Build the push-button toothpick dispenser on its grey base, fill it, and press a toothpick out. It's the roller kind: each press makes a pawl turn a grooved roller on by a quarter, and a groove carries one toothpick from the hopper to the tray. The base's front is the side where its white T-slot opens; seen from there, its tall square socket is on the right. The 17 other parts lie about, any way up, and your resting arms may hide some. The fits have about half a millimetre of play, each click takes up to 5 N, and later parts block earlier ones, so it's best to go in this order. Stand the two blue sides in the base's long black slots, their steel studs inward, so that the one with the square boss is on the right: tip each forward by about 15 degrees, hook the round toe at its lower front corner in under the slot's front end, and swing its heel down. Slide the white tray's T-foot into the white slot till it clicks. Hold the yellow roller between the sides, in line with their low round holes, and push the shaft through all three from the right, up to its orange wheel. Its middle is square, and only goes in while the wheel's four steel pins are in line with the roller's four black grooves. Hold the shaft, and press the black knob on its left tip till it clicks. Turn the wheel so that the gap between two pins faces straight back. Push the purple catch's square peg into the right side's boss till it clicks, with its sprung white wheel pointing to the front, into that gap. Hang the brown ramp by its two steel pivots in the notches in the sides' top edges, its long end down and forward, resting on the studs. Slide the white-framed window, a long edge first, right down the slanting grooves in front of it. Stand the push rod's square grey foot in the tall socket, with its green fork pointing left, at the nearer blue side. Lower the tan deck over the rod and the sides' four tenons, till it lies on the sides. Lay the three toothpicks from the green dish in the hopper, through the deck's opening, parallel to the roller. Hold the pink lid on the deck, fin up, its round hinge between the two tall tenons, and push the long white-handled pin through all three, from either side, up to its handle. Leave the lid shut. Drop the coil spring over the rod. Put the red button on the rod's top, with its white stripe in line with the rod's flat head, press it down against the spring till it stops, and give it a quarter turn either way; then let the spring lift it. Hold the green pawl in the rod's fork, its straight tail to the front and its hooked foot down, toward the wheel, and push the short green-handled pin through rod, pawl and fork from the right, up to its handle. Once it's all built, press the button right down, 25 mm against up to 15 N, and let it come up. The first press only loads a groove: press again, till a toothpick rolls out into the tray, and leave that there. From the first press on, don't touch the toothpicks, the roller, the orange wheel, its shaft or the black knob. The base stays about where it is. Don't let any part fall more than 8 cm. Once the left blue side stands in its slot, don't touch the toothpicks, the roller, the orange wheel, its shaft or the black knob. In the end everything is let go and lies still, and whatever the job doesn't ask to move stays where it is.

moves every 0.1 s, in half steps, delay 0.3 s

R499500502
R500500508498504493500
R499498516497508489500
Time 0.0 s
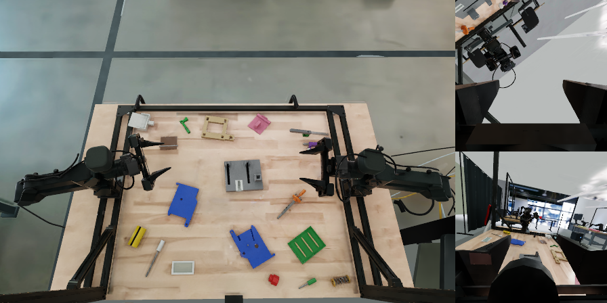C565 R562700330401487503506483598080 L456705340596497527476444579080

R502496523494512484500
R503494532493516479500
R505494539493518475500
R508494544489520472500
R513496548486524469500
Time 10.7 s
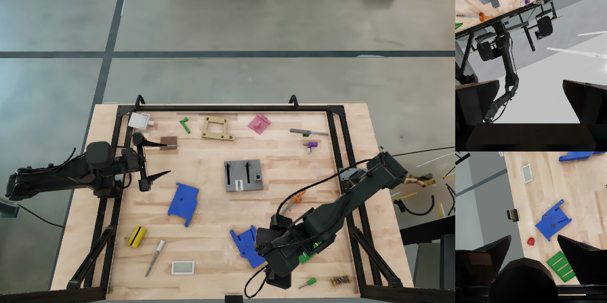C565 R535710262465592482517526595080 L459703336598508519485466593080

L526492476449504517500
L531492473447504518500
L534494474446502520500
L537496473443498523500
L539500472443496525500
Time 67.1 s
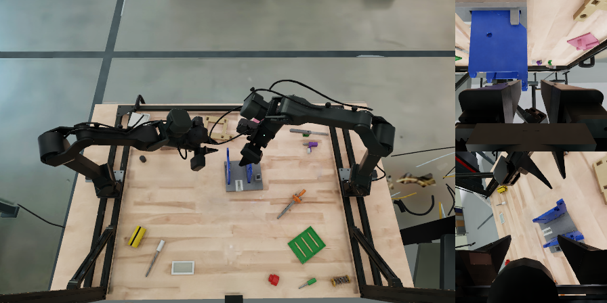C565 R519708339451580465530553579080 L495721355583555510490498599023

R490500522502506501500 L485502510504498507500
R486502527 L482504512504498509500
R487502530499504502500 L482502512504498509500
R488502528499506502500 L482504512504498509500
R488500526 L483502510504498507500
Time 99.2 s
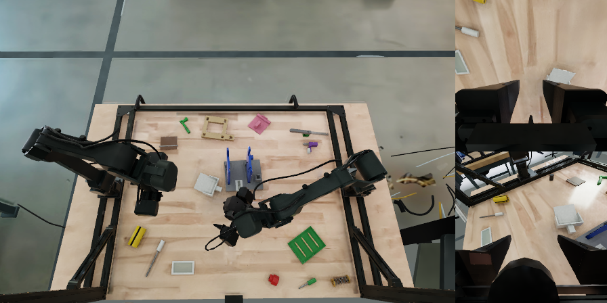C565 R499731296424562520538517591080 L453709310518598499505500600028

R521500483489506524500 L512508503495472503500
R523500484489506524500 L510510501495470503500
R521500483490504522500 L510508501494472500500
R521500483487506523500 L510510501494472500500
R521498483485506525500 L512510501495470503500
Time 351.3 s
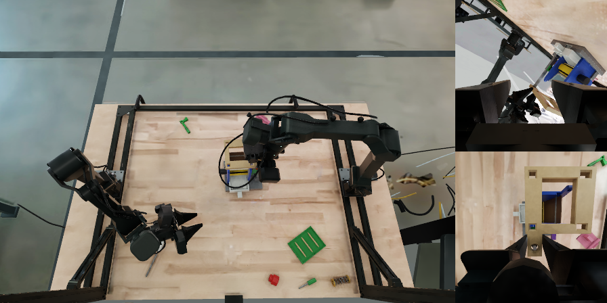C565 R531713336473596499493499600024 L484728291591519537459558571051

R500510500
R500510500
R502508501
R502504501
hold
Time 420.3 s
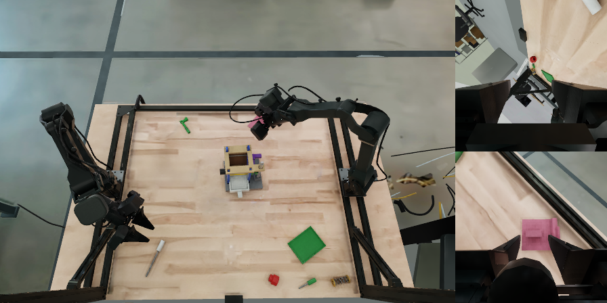C565 R539748396460586532564501577047 L448717276580543459502567574051

R495508505
R495508505
R495506505
R497508503
R497510503
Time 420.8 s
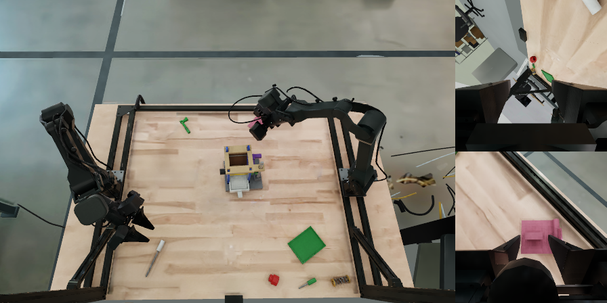C565 R538751397460586532564501577047 L448717276580543459502567574051

R497508503
R496508501
R498502501
hold
R499500502500500500460
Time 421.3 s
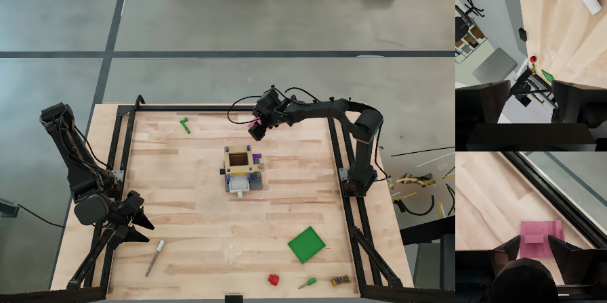C565 R537753398460586532563501577047 L448717276580543459502567574051

R500500500500500500460
R500500500500500500465
R500500500500500500471
R500500500500500500471
R500500500500500500471
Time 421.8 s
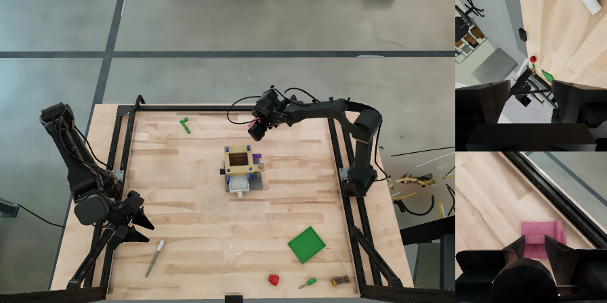C565 R537753398460586532563501577030 L448717276580543459502567574051

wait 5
R500488500
R500476500
R500476500
R500488500
hold
hold
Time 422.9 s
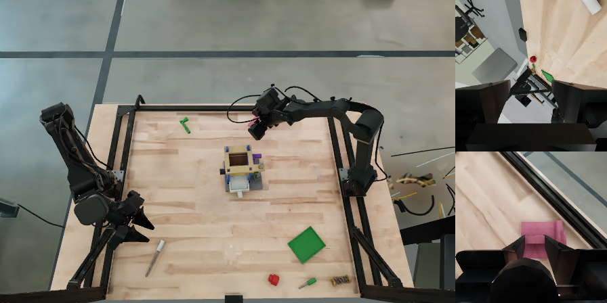C565 R537751398460586532563501577030 L448717276580543459502567574051

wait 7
R495490495498496501490
R482462476495490505490
R467428449490478507490
R462396423486468513490
R465372403483462516490
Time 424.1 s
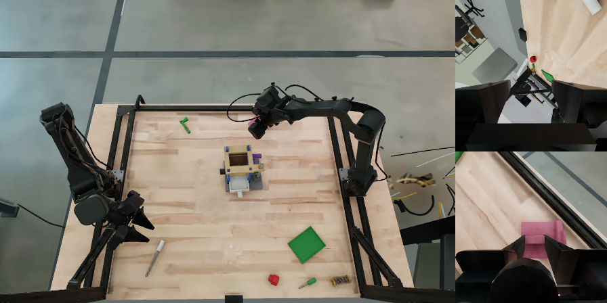C565 R536748397459586530563502578030 L448717276580543459502567574051

R478360390481460515490
R492362383481460515490
R507376390484464514490
R513402410487472511490
R510440443492484506490
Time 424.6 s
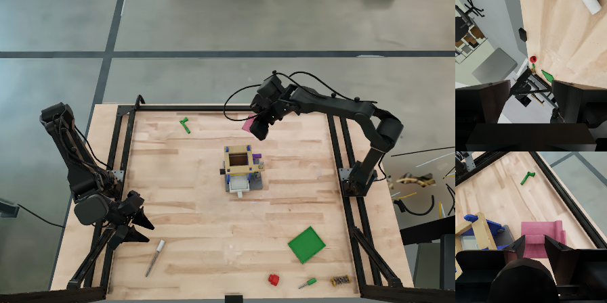C565 R528719376444583504537521590030 L448717276580543459502567574051

R505476476497494503490
R502496494
hold
hold
hold
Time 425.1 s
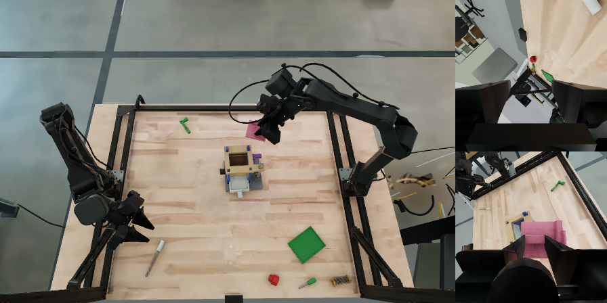C565 R530701361439578488521530593030 L448717276580543459502567574051

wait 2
R490508491505494497490
R466526467517482492490
R442542435530470490490
R429552415539462488490
R437550415538464490490
R459532438527474493490
R482514474513488498490
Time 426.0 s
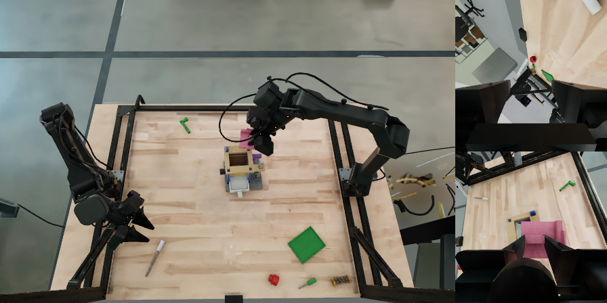C565 R522707352445583490507516598030 L448717276580543459502567574051

R495500496
hold
hold
hold
hold
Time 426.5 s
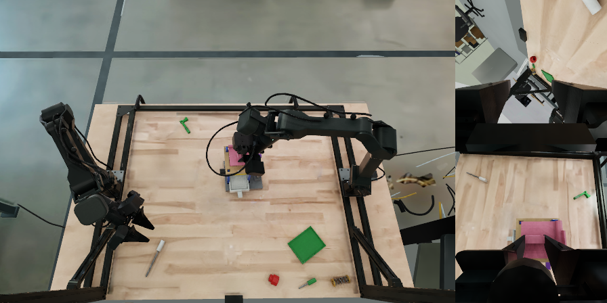C565 R516713342449586495491501600030 L448717276580543459502567574051

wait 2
R501504498
R500510500
R500512500
R500512500
R500510500
R500510500
R500510500
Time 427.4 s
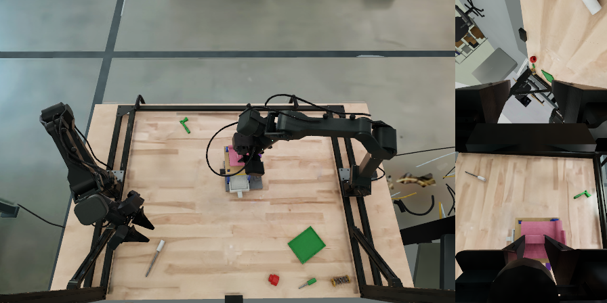C565 R516714342449586495492500600030 L448717276580543459502567574051

R500508500
R501510498
R500510500
R500510500
R501506498
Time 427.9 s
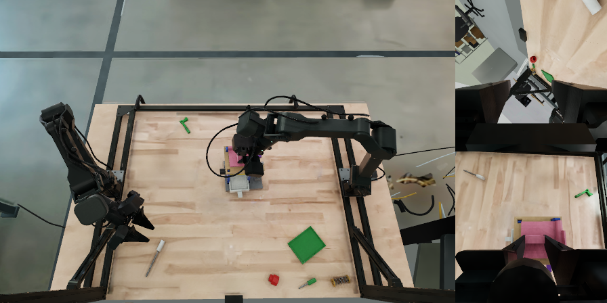C565 R515717342449586495492500600030 L448717276580543459502567574051

hold
hold
hold
hold
R501504498
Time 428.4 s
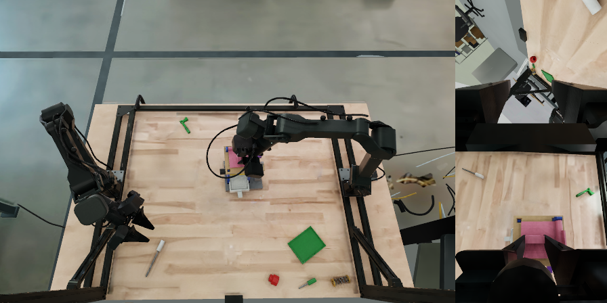C565 R515718342449586495492500600030 L448717276580543459502567574051

R500506500
R500506500
hold
hold
hold
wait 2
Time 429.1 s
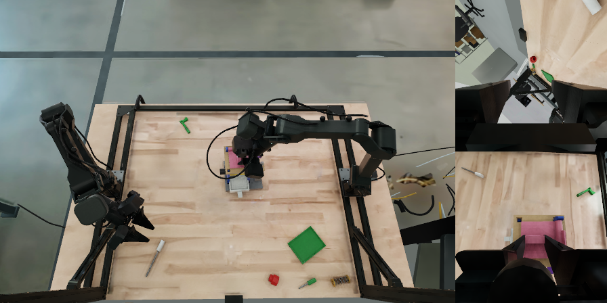C565 R516719342449586495491500600030 L448717276580543459502567574051

R500500500500502500514
R501500498498500499510
R500502500498500499508
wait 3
R506490500
R514480502
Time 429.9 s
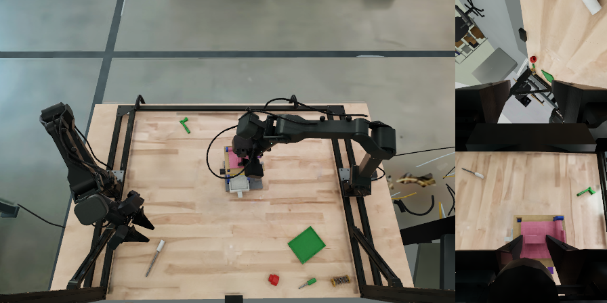C565 R515719342449586495492501600039 L448717276580543459502567574051

R516474501
R516472501
R512480501
R504490501
hold
hold
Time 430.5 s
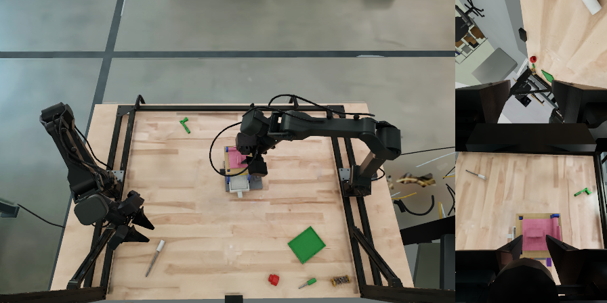C565 R518714342449586495492501600039 L448717276580543459502567574051

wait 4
R506476493
R522434481
R526420476
R516452486
R505488497
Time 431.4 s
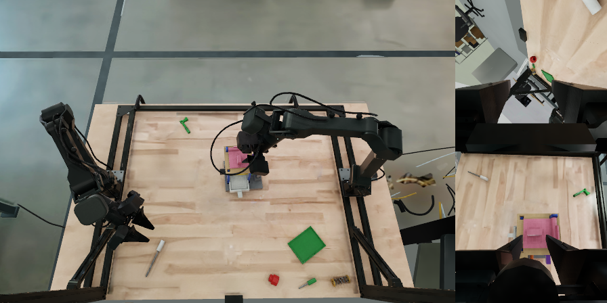C565 R520710341449586495492501600039 L448717276580543459502567574051

hold
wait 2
R493502496
R473502484501504502500
R444504463503508505500
R418508437504510509500
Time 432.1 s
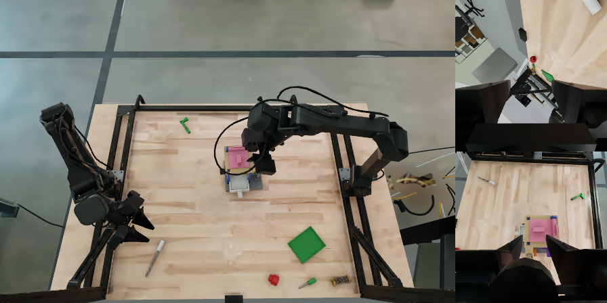C565 R522702339449586495491501600039 L448717276580543459502567574051

R400512413503514511500
R390514383499516516500
R390518352496516522500
R400524326491518524500
R418528306488518528500
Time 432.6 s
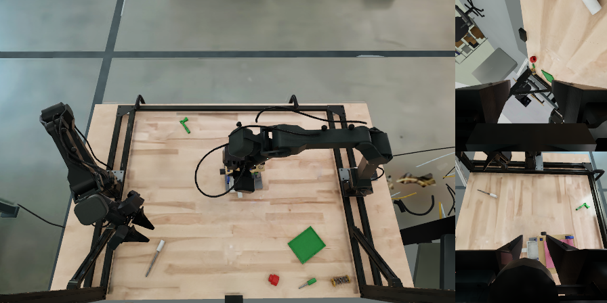C565 R504705324444583501499498600039 L448717276580543459502567574051

R440530294484516529500
R464532292479516529500
R489532299476514526500
R507532321474512524500
R518528351477508521500
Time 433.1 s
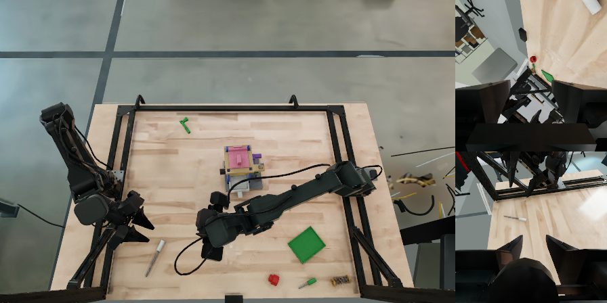C565 R484713277427568505513506599039 L448717276580543459502567574051

R519520389483506516500
R514512435489504509500
R505502476495502503500
R501500498
hold
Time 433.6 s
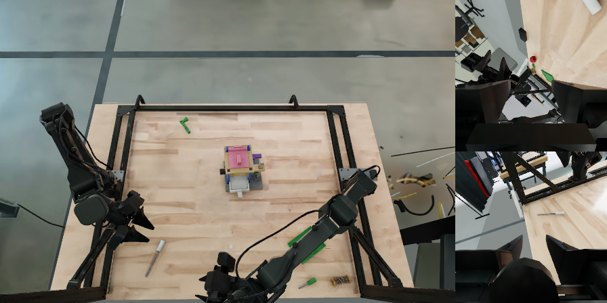C565 R486721240416555501518525595039 L448717276580543459502567574051

hold
hold
hold
hold
hold
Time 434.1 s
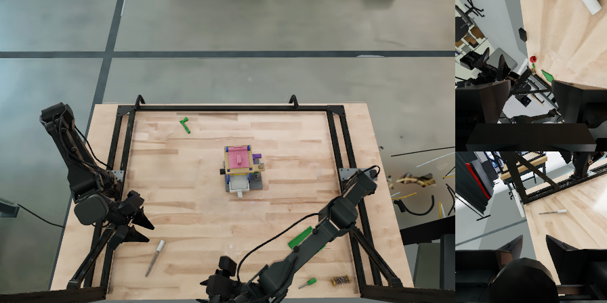C565 R486721238416555501519527595039 L448717276580543459502567574051

L501502498
L503510497502502509500
L505526497507502519500
L507540496508502529500
L505552495510500538500
L506560500509498548500
L501566502506496558500
L498568506500492565500
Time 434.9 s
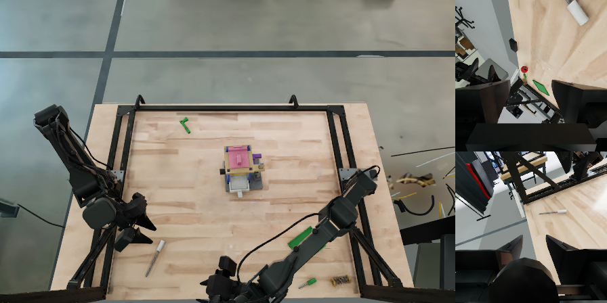C565 R486721238416555501519527595039 L448722276575553460495564577051

L494566507496486572500
L491560508491482574500
L490552507484476577500
L490542505480472576500
L495530505477468573500
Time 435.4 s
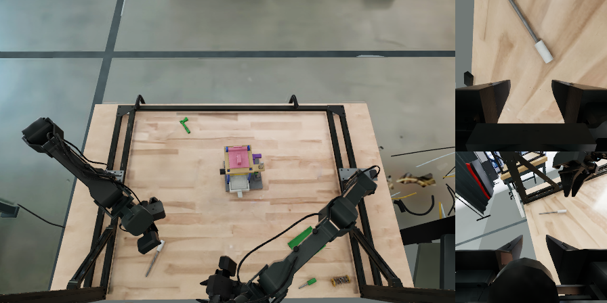C565 R486721238416555501519527595039 L448738277540585466461550577051

L499520504475468566500
L504510501473468559500
L510506503475470551500
L512502501480474542500
L510500501485480531500
